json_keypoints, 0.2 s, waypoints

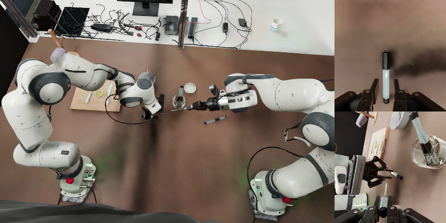R 360 -70 167, -2 89 -45, 23 -43 -87, 14. L 353 170 39, -1 0 -100, -100 -2 1, 28. Camera -146 23 1168, 43 3 -90, 8 -100 1
{"right": {"points": [362.3, -176.9, 220.7, 356.3, -62.5, 181.5, 364.2, -77.1, 152.0]}, "left": {"points": [354.3, 170.8, 159.1, 329.2, 169.7, 39.3, 377.5, 170.7, 38.9]}}

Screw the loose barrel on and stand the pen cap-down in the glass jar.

{"right": {"points": [361.3, -176.1, 221.0, 357.0, -64.8, 175.3, 361.9, -73.6, 157.8]}, "left": {"points": [355.2, 173.7, 157.9, 330.5, 172.7, 38.0, 378.8, 173.7, 37.7]}}
